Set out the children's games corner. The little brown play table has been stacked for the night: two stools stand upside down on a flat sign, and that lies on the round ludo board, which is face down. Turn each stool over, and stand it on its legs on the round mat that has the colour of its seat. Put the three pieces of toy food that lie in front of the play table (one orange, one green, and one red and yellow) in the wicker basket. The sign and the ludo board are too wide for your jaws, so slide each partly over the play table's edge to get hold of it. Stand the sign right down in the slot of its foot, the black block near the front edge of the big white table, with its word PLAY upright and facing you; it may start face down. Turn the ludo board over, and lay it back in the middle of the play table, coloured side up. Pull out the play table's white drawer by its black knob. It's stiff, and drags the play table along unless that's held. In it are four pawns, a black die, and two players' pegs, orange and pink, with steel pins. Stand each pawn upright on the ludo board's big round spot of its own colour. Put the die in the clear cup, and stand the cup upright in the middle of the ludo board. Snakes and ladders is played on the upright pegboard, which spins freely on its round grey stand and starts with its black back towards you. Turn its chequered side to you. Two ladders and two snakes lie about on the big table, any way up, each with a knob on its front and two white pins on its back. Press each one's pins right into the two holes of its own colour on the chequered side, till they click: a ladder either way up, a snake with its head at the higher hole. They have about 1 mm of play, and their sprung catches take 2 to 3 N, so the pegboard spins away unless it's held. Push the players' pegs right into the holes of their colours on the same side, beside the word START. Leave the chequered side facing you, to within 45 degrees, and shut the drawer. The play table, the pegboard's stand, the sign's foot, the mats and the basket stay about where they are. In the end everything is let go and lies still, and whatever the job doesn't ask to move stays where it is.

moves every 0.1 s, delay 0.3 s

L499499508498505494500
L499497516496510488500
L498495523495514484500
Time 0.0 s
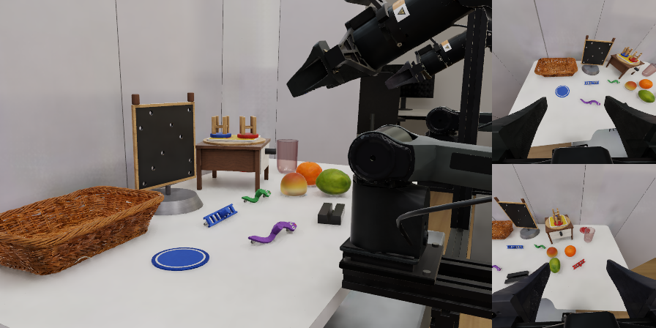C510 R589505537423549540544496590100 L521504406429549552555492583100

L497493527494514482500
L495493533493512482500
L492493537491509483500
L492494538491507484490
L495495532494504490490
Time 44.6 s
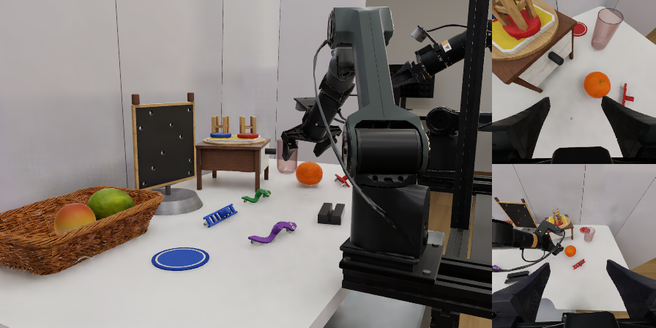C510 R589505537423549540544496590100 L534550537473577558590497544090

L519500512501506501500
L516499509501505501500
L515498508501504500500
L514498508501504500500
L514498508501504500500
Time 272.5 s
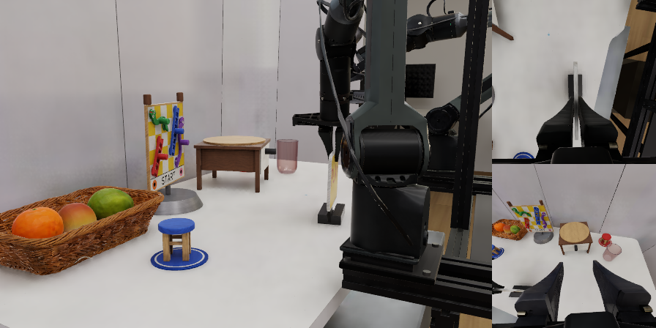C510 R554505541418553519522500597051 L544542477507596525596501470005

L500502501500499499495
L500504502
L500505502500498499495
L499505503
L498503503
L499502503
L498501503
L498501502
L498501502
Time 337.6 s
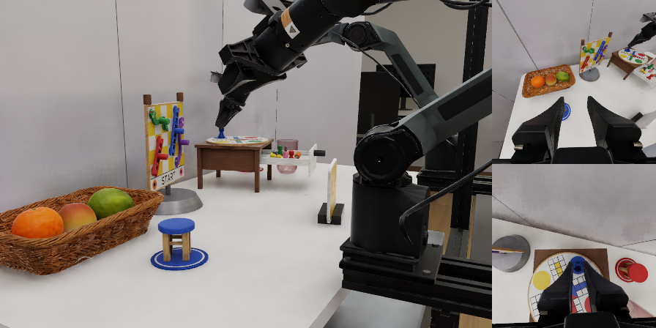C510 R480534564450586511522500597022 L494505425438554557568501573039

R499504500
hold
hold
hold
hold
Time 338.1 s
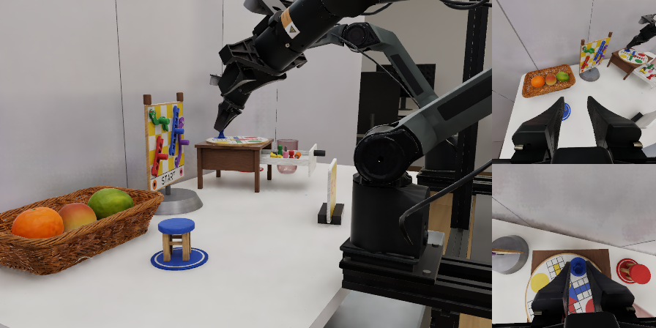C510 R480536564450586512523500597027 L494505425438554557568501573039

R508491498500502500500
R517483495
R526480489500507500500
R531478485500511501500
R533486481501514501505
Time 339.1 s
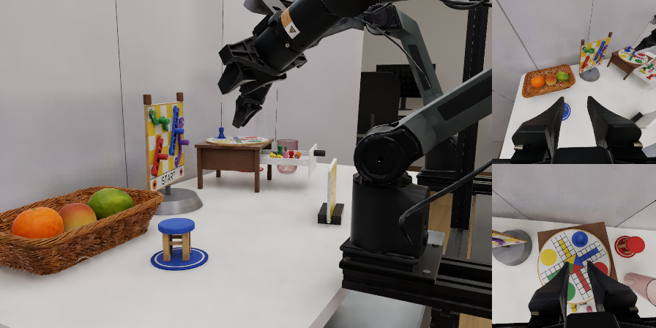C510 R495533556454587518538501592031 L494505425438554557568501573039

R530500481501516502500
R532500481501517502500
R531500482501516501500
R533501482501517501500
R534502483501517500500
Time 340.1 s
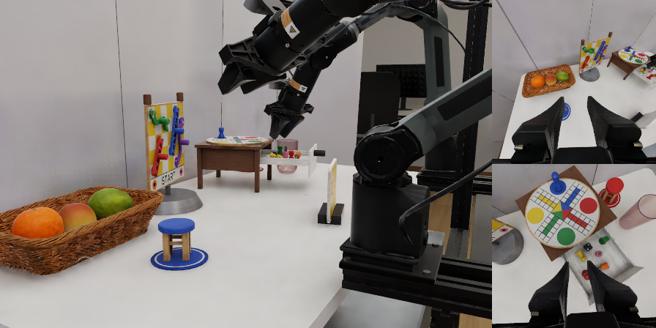C510 R520538538465588534573502569031 L494505425438554557568501573039

R516498496502507500500
R513497498503506500500
R511497499503505500500
R510496499503505500500
R510496499503505500500
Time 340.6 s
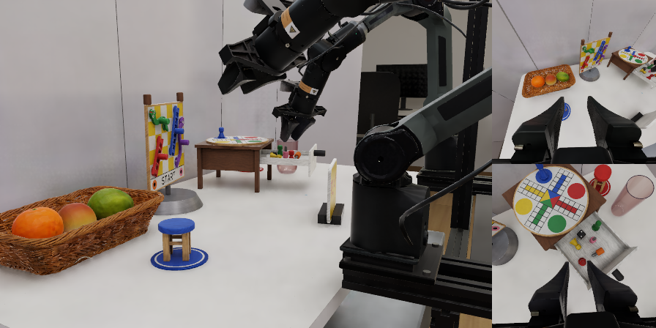C510 R526540534469588536579502561031 L494505425438554557568501573039

R510496500503505500500
R509496501503504500500
R506495503502502500500
R504495504
R503495504
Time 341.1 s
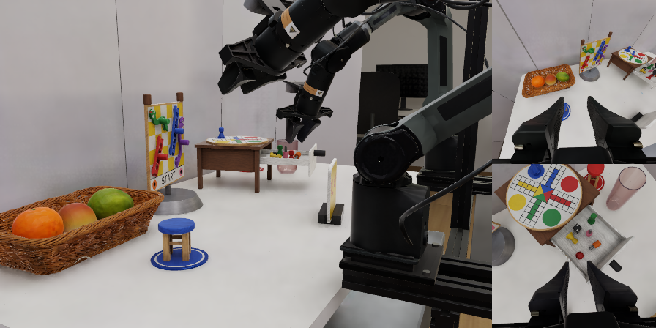C510 R529540532472588538582502557031 L494505425438554557568501573039

R503496504
R503496504
R503496504
R502497503
R501498501
hold
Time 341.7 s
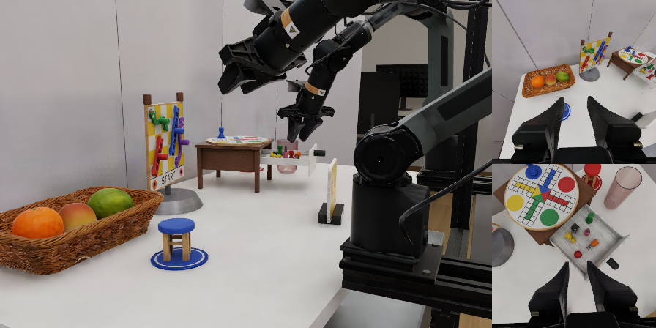C510 R530540532472588539583502555031 L494505425438554557568501573039

hold
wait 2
R496508505501501501500
R492517510501502501500
R489522512
R489525512500502500500
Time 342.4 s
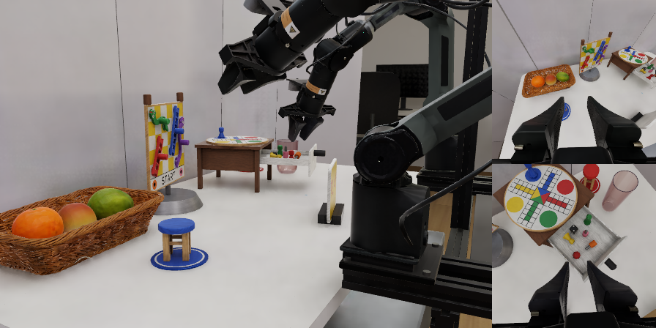C510 R531539533472587541583501555031 L494505425438554557568501573039

R491521509
R493519508
R495513505
R497510502
R498507501
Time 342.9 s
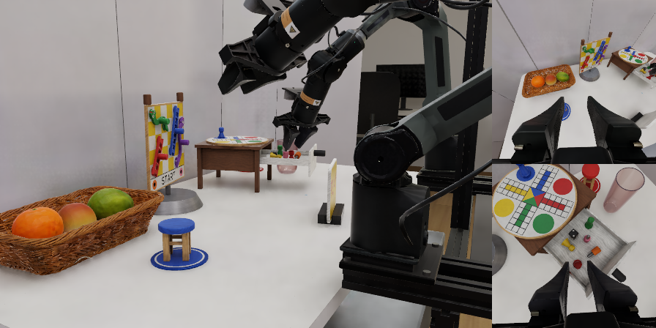C510 R528545537472586543585501553031 L494505425438554557568501573039

R499506500
R499506500499500500495
R499506500499500500495
R499505500499500500492
R500503500499500499492
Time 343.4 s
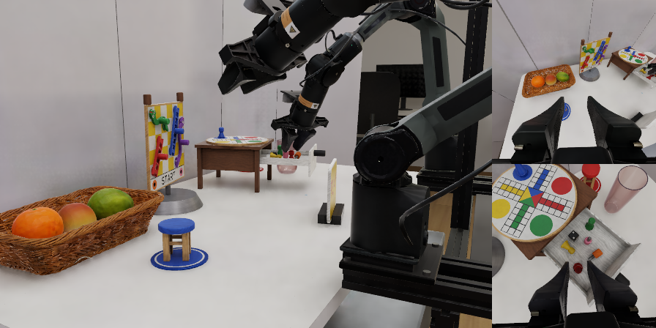C510 R527547538472586543585501553030 L494505425438554557568501573039

R500501500500500500492
R500500500500500500492
R500500500500500500492
R500500500500500500494
R500500500500500500495
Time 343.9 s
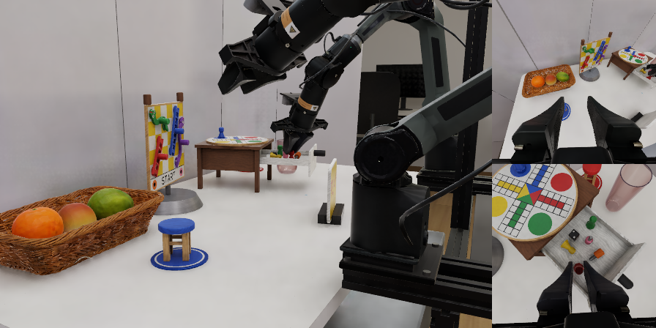C510 R527548538472586542585501553018 L494505425438554557568501573039

R500500500500500500495
R500500500500500500495
R500488500500500500506
R500475500
R501464500
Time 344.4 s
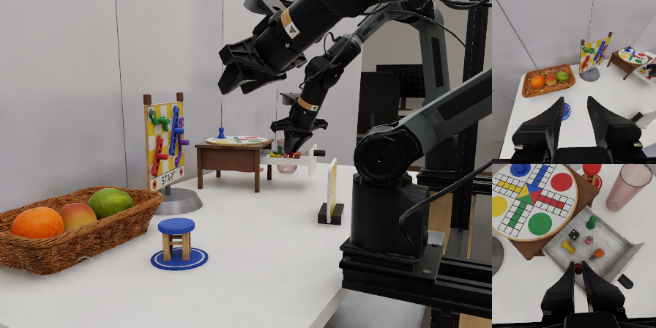C510 R527548538472586542585501553013 L494505425438554557568501573039

R501457501
R502469501
R502482499
R502491499
R501493498
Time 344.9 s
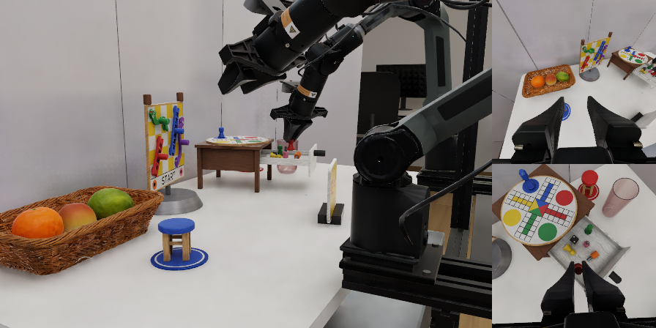C510 R526539539473586543585501553013 L494505425438554557568501573039

R500493498
R500493498
R500494499
R500496499
hold
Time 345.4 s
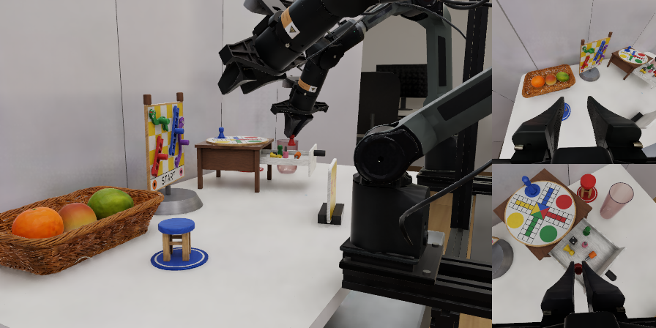C510 R527537539473586543585500553013 L494505425438554557568501573039

hold
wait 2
R490494510500497500500
R481488521500494500500
R477485528500493500500
R474489531500492500500
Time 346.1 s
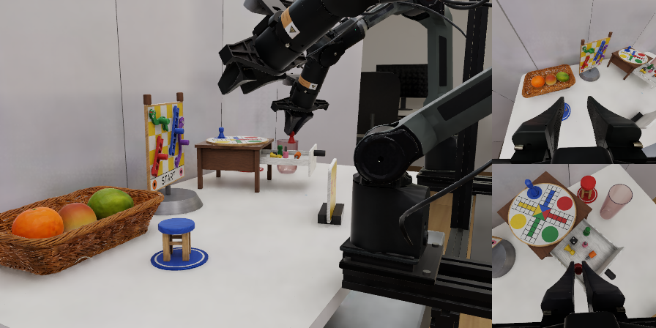C510 R527535538472586542585501553013 L494505425438554557568501573039

R472493531500491499500
R472496529500491500500
R471500530501491500500
R470503531501491500500
R472505529500491500500
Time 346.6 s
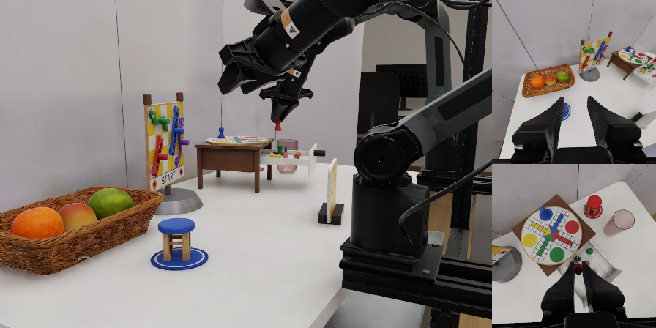C510 R518528550468586540580501561013 L494505425438554557568501573039

R475508526500492500500
R478510522500494500500
R480511519500495500500
R484510514500496501500
R487511511500497501500
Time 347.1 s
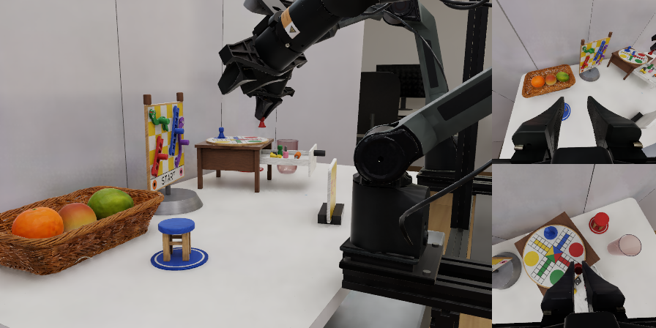C510 R508528562465586537573500569013 L494505425438554557568501573039

R489511510500497501500
R491511509
R491511508
R493509507
R494510505
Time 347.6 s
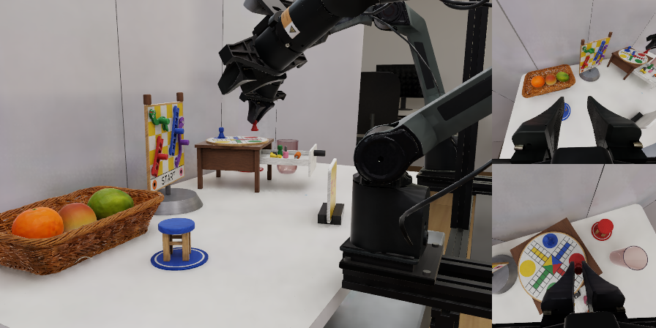C510 R503531566463586535569500572013 L494505425438554557568501573039

R495511503
R496512503
R497511503
R498509503
R499508503499500500515
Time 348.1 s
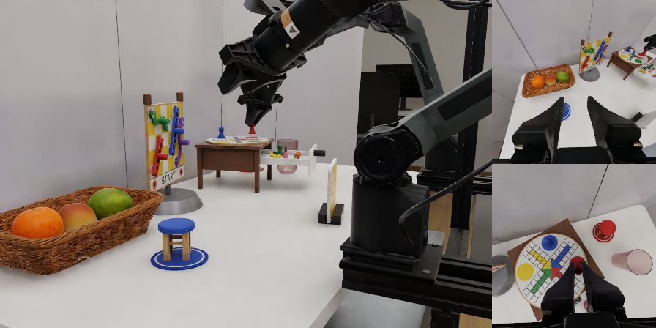C510 R501533567463586535568500573013 L494505425438554557568501573039

R499508503500500500515
R499508503500500500509
R499508503
R500507502
R500504502
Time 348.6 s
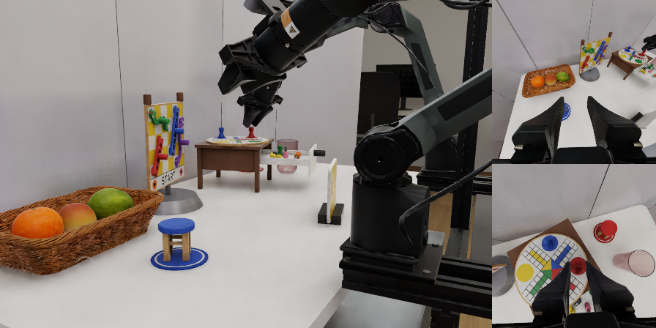C510 R501534567462586534568501573026 L494505425438554557568501573039

R500502501
hold
hold
hold
R506490495500499501500
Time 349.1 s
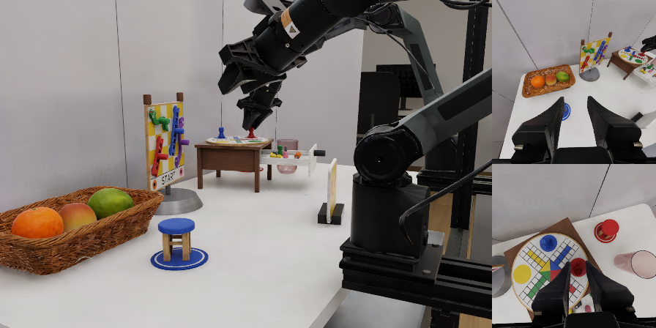C510 R501536568462586534568501574026 L494505425438554557568501573039

R511479490500498502500
R514476483500494504500
R514476478499490506500
R514488471499483509500
R514497467500479511500
R517505466502478513500
R520508468503479514500
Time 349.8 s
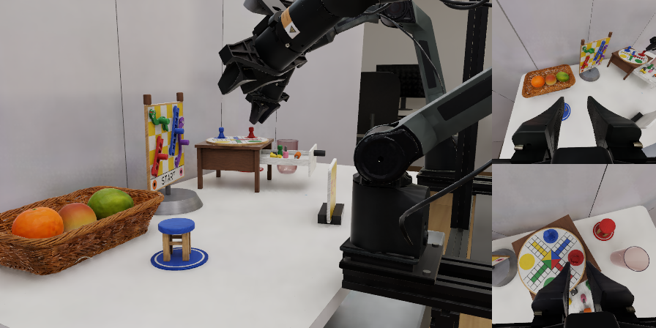C510 R506531564458585532563502578026 L494505425438554557568501573039

R513503479502486512500
R514504481504488511500
R516506482505489511500
R519508482506489511500
R516507484506490509500
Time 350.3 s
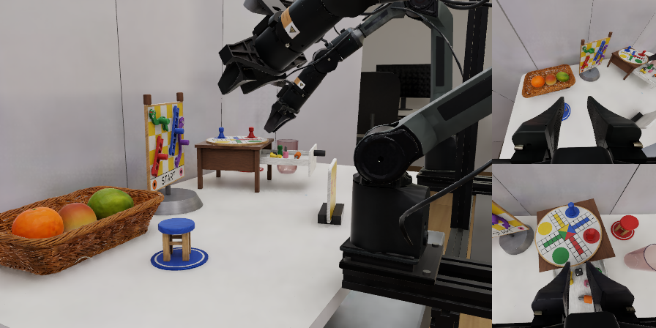C510 R515536551440578519539508592026 L494505425438554557568501573039

R513505488506493508500
R510503492505495507500
R508502495504497505500
R506500494503497505500
R504499495503497504500
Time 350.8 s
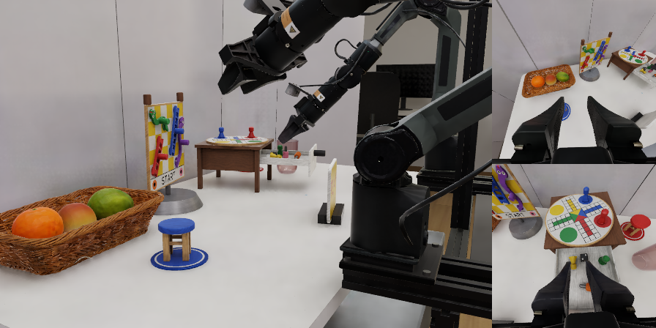C510 R523542545431571514525504597026 L494505425438554557568501573039

R503499495503497504500
R503498496502498504500
R503499495502498503500
R503500495502498503500
R502498496502498502500
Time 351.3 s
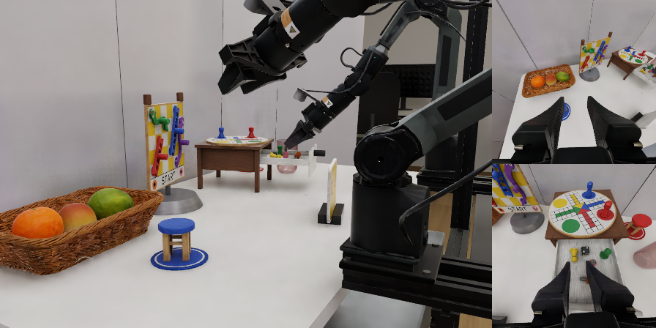C510 R526545543428568514521502598026 L494505425438554557568501573039

R500497498
R499496499
R498496499
R498496499
R498496499
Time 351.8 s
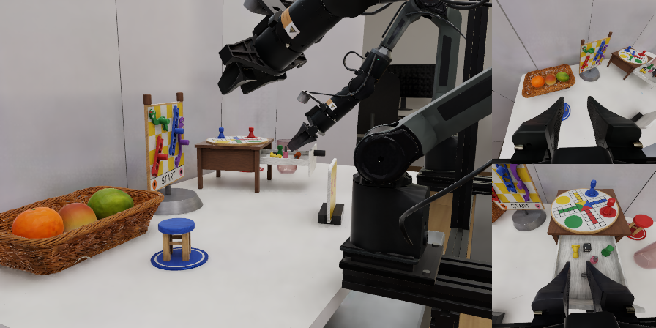C510 R528546542427567514518500598026 L494505425438554557568501573039

R499496500
R499496500
R499497500
hold
hold
hold
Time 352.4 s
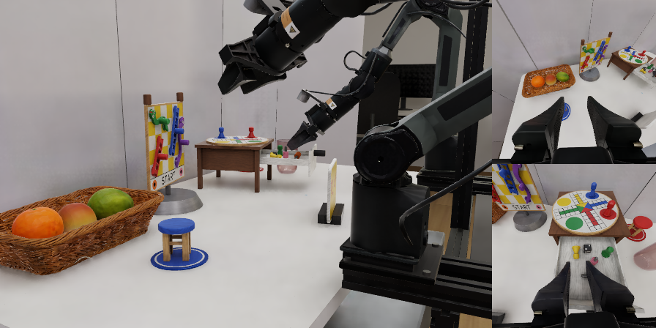C510 R527545542426566514518500598026 L494505425438554557568501573039

R492506501500501501500
R484513502500502500500
R479516502500503500500
R479517503
R483515503
R485513503
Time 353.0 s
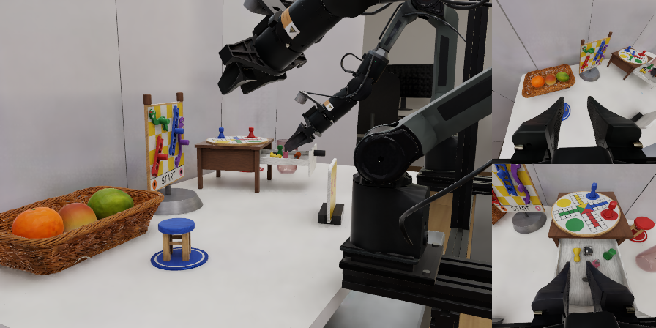C510 R525546542425565514519500598026 L494505425438554557568501573039

R490509502
R495505501
R498504500
R498504500
R498503500500500500495
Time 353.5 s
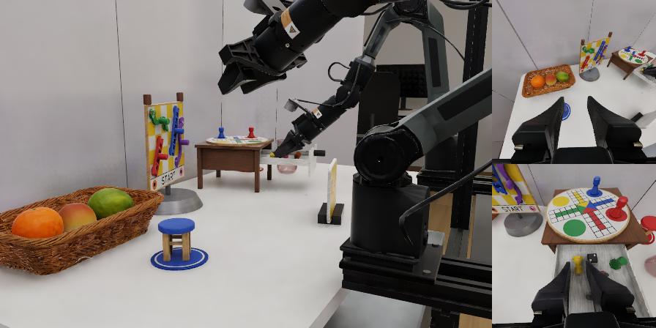C510 R519551543426565516521500598026 L494505425438554557568501573039

R498504500500500499495
R499503500500500499492
R500502500500500500492
R500501500499500500492
R500501500499500500493
R501501500499500500494
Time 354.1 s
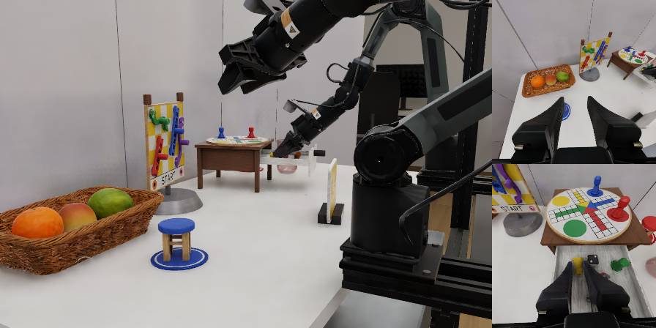C510 R518551543426565516521500598018 L494505425438554557568501573039

R501501501500500500495
R500500500500500500495
R501500500500500500495
R501488500500500500506
R501475501
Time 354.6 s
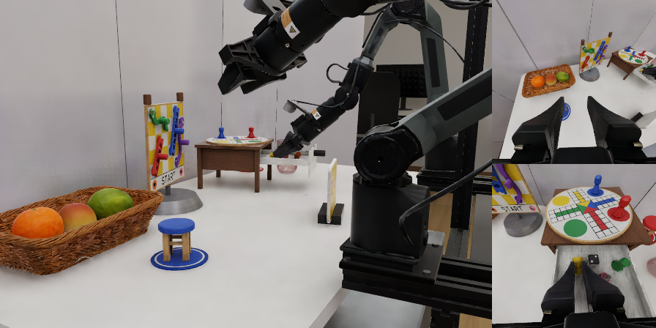C510 R518552543426565516521500598012 L494505425438554557568501573039

R501465500
R500459501
R501471501
R501485500
R501494499
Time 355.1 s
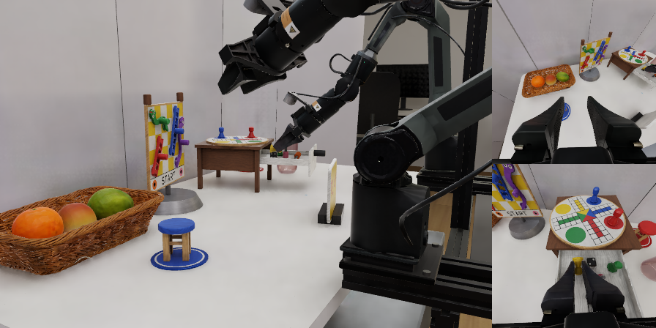C510 R518545543426565515521500598012 L494505425438554557568501573039

R501495499
R500495499
R500495499
R500495499
R499497499
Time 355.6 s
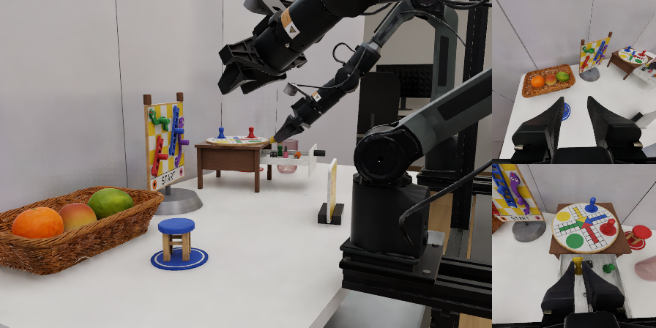C510 R519541543426565516521500598012 L494505425438554557568501573039

R499498499
hold
hold
hold
hold
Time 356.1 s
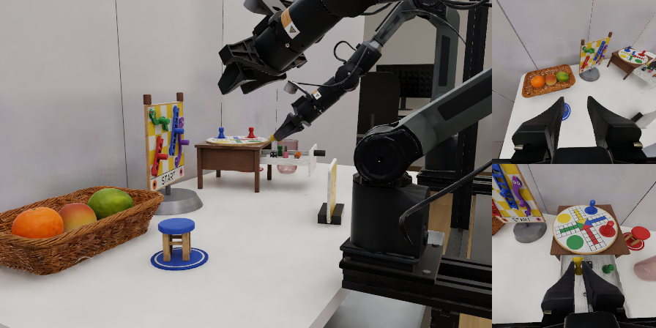C510 R518539543426565516521500598012 L494505425438554557568501573039

R497493498506494499500
R493486496511489499500
R490484495515484498500
R489486494517483497500
R490490494517482496500
R490493494518482495500
R492495495515485496500
R494498496513487496500
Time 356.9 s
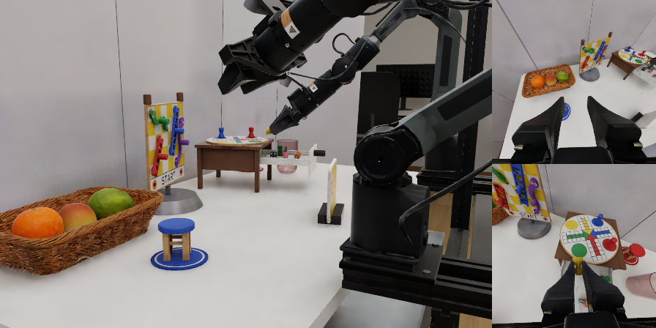C510 R515534542425564513505485599012 L494505425438554557568501573039

R494501496514486495500
R493501495516484494500
R493503496515485495500
R494504496512487495500
R494505496513486494500
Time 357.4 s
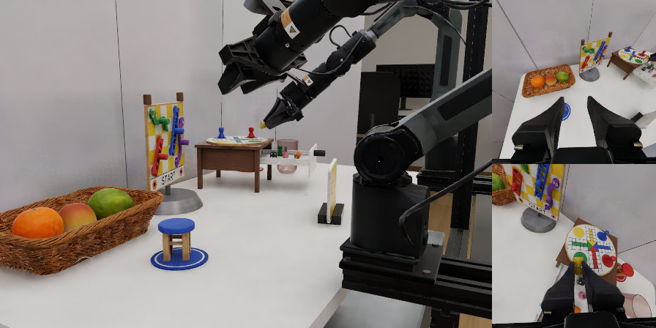C510 R511530540425565511484466593012 L494505425438554557568501573039

R492505495514484494500
R492505495515483493500
R491505495516483493500
R492506495516483493500
R492507495516483493500
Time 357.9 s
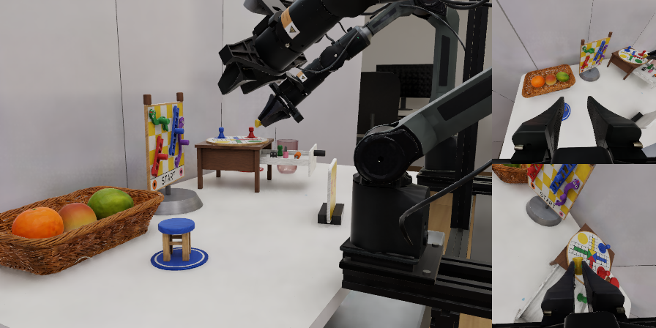C510 R508529538426567509464450579012 L494505425438554557568501573039

R492507497518482493500
R492507498518482492500
R493507499519483492500
R493508499519483492500
R493509500520484492500
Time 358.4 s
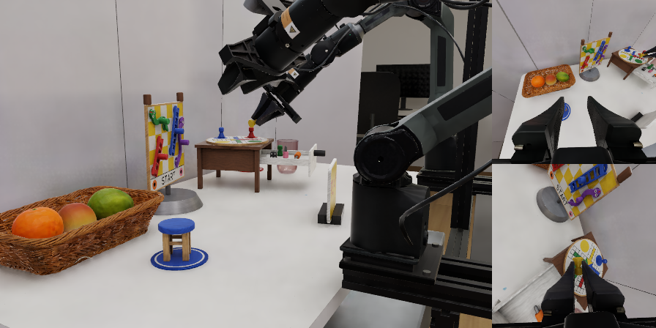C510 R505528536429570506445440558012 L494505425438554557568501573039

R493509501520484492500
R492508503520485492500
R492508504520485492500
R492508504521485492500
R492508504521486492500
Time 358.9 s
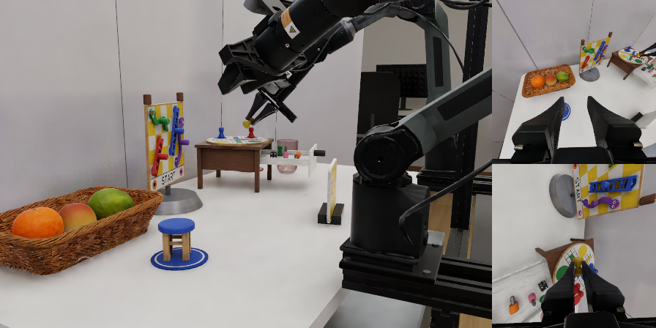C510 R501529536434574509429434524012 L494505425438554557568501573039

R492508505521486492500
R491507506521487492500
R491507507521487492500
R491507507522487492500
R490507507522487492500
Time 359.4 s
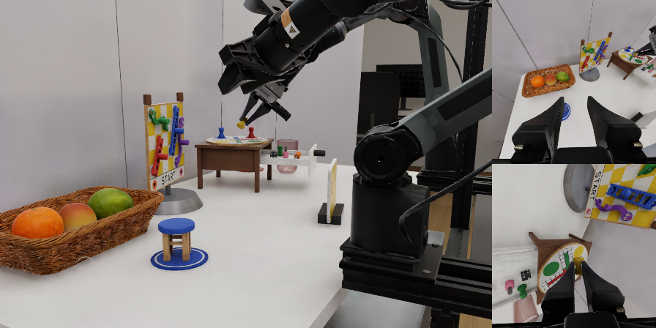C510 R497529537438576517422438490012 L494505425438554557568501573039

R490507508523488492500
R489506508523488492500
R489506508523489491500
R489506508523489491500
R489506509523490491500
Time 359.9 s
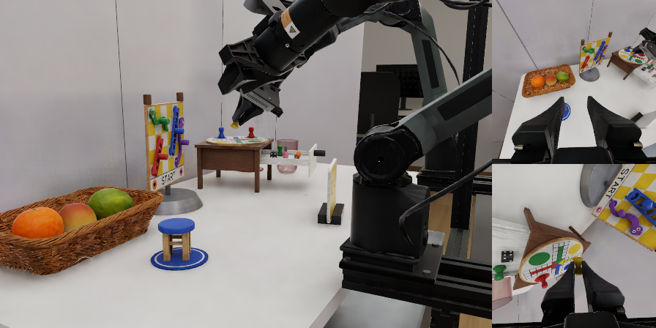C510 R492529539440575528422452460012 L494505425438554557568501573039

R489507509523490492500
R490507508521491492500
R492507507517493493500
R494508506515495494500
R495509506514496494500
